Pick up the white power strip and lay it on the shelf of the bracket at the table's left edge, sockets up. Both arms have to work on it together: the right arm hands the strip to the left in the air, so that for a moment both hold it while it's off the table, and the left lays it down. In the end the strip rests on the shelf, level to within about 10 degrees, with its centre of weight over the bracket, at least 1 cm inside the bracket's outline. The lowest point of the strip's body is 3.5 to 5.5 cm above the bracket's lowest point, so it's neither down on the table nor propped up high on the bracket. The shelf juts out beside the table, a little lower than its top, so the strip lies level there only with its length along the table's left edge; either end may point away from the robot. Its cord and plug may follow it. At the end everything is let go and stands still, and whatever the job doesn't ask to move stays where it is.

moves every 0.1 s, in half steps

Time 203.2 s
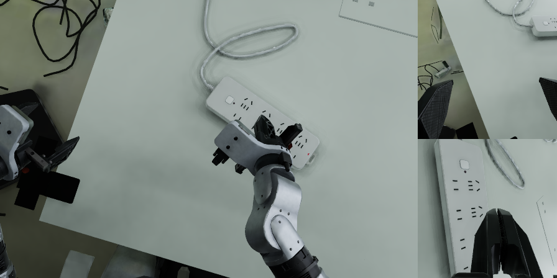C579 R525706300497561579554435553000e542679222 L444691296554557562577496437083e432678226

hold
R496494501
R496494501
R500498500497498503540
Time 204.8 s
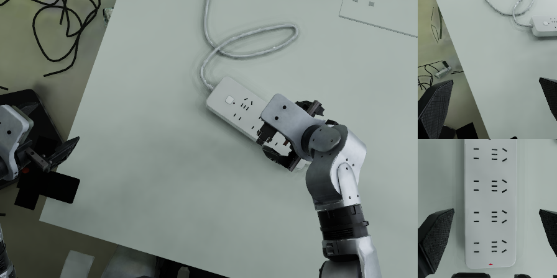C579 R533713296465586536560491580082e549668235 L444691296554557562577496437083e432678226

R513540493484498514500
R505530496493500509500
R500524500
R499520504
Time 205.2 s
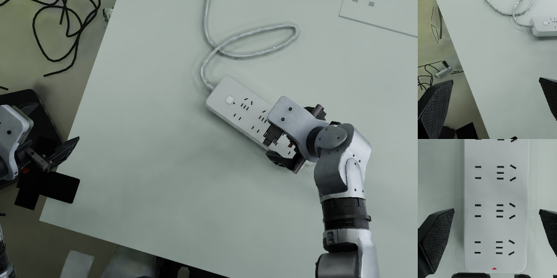C579 R534720295461587531559498581082e548667237 L444691296554557562577496437083e432678226

R498522505
R499518504
R499514504
R499504504
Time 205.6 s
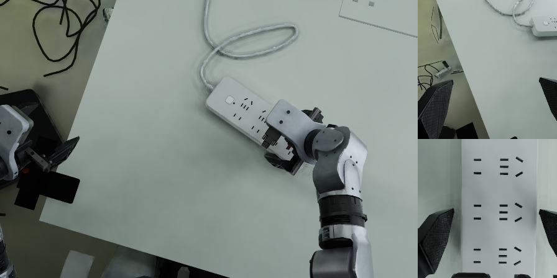C579 R534724295461587530559498581082e546668238 L444691296554557562577496437083e432678226

R499502504
R500502506
R499506504
R498506505
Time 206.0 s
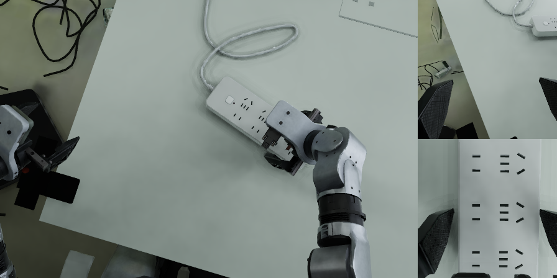C579 R534725295461587530559498581082e546667239 L444691296554557562577496437083e432678226

R498506505
R499502504
R499498504
R500496506
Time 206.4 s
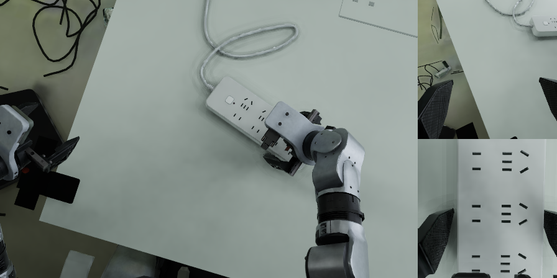C579 R534727295461587530559498581082e545667239 L444691296554557562577496437083e432678226

R499496504
R499494504
R498494505
R501496504
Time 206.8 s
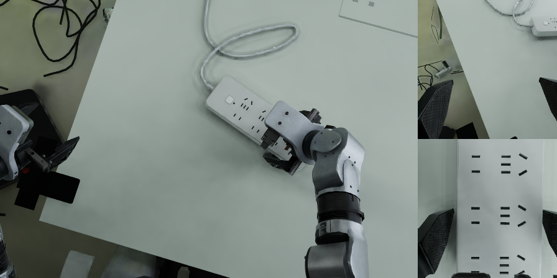C579 R534726295461587531559498581082e545667240 L444691296554557562577496437083e432678226

R503498501
R501498502
hold
hold
hold
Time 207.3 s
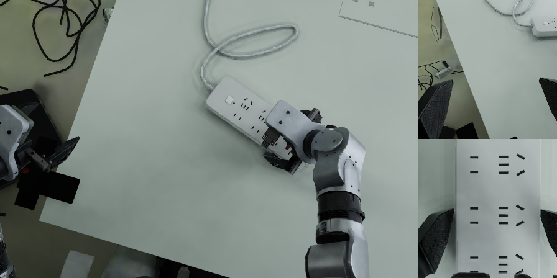C579 R534726295460586531560498580082e545667240 L444691296554557562577496437083e432678226

R500500500500500500460
R500500500500500500460
R500500500500500500460
R500500500500500500460
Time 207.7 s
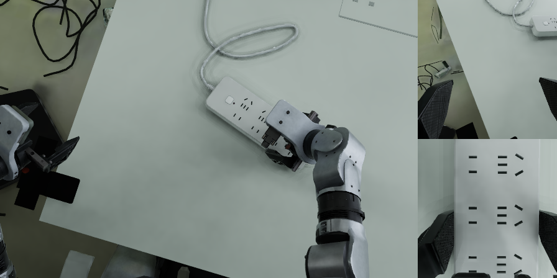C579 R534726295460586531560498580069e545667240 L444691296554557562577496437083e432678226

R500500500500500500460
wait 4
R500488500
R500476500
R497454503503500497490
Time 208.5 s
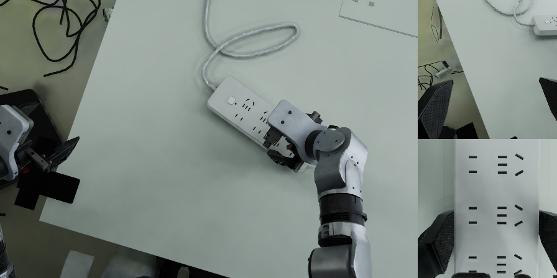C579 R534724295461587531560499580069e546668238 L444691296554557562577496437083e432678226

R490436508509500495490
R483440512519502489490
R477450514526504484490
R475460519533506480490
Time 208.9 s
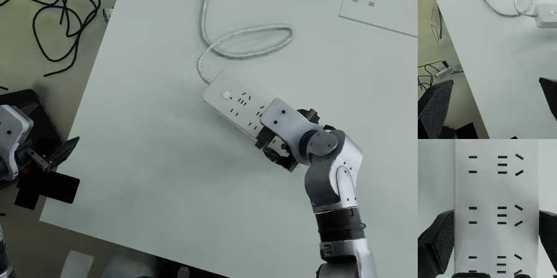C579 R532716295467586539562488578069e548670233 L444691296554557562577496437083e432678226

R476462523538508476490
R475466526542508475490
R475466526542508475490
R477464525544508474490
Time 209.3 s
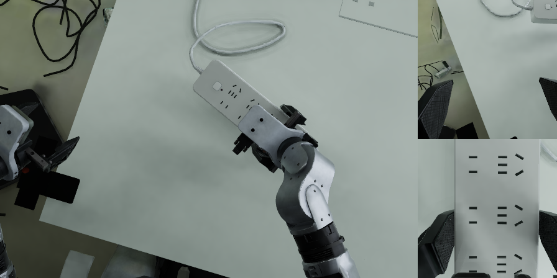C579 R527712298481579558562464570069e546675229 L444691296554557562577496437083e432678226

R479464524544508474490
R477462525544508474490
R477462525544508474490
R476462523543510472490
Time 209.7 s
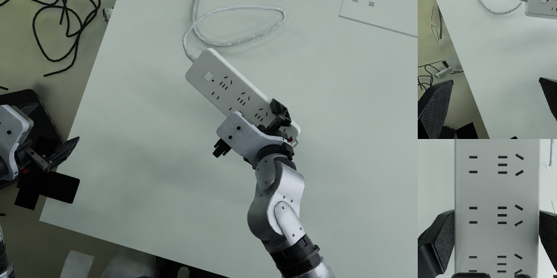C579 R524709301495566575558441556069e540678226 L444691296554557562577496437083e432678226

R476462521543510472490
R478460521542508475490
R479464518540508475490
R484470514533506480490
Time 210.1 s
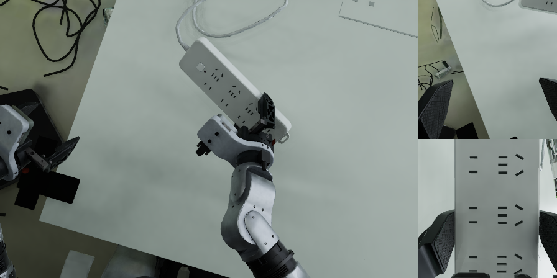C579 R520705304508550586552424539069e535680225 L444691296554557562577496437083e432678226

R485474512524502485490
R491478510518500490490
R491480505511500496490
R491482503510498499490
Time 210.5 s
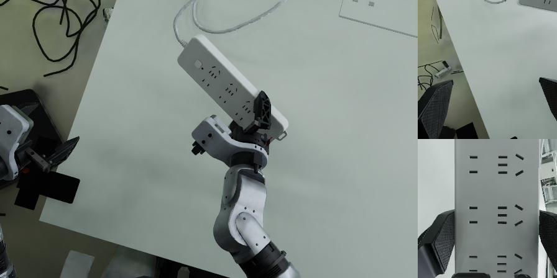C579 R520704305511545589549420535069e533681224 L444691296554557562577496437083e432678226

R491482503508498499490
R491482505508498499490
R491482505509498497490
R493484505508498497490
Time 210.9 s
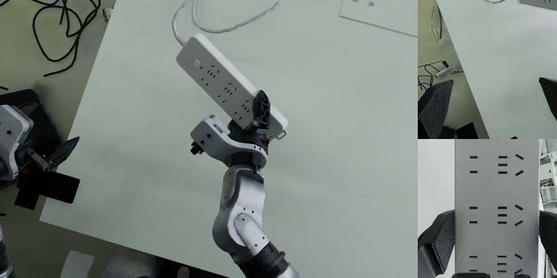C579 R519703305511543590548419533069e533681224 L444691296554557562577496437083e432678226

R494490502
R496496501
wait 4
L501500502e500500500
L506498506503500497500e503502501
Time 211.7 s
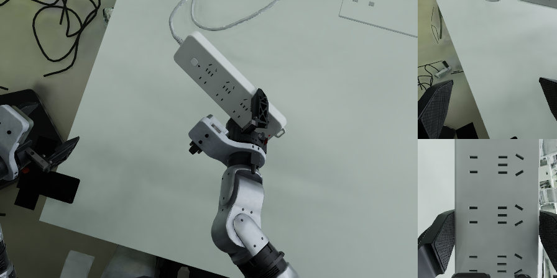C579 R519702305510541590548418532069e533681224 L444691296553557563578497437083e432678226

L513496512507500495500e503502503
L522492520510500492500e506504506
L530490525512500487500e509506507
L537488532514498485500e512508511
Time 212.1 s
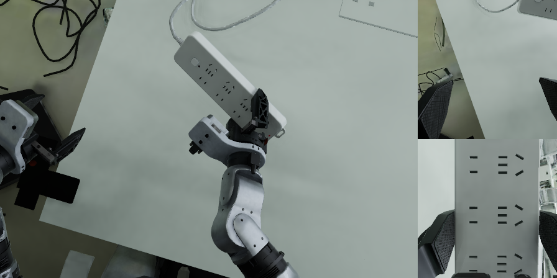C579 R519702305511542590547418532069e533681224 L447690299555551567578497438083e433679227

L542484536517498481500e512508511
L548478540518496479500e513508512
L553472543519494474500e515508514
L556468544519492470500e518510515
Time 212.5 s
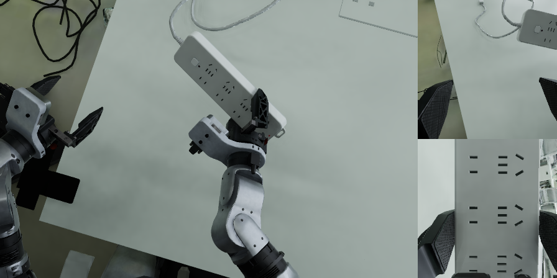C579 R519702305511542590547418532069e533681224 L455686307557536574580494441083e435680229

L556464544518488466500e521510516
L554460545516486462500e521510518
L553458543513484457500e522508520
L549460542507482455500e522508520
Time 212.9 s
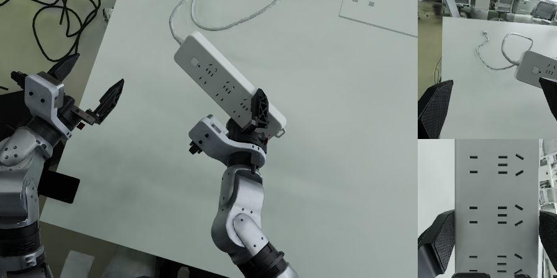C579 R519702305510541590547418532069e533681224 L462680315554517582584481449083e439682232

L546464541502480453500e524508521
L543468538498480452500e524506521
L542476534492480452500e526506520
L540484530485480450500e526504520
